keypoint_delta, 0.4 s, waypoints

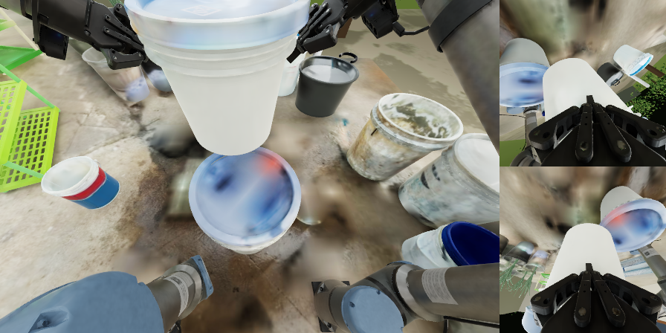R 93 160 414, -66 75 5, 5 11 -99, 0. L -203 165 403, 64 68 35, -4 -43 90, 0. Camera 767, 0 82 57, 100 0 0

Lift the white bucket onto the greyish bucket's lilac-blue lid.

R503500474498498500498499500 L506500474502501495502498504
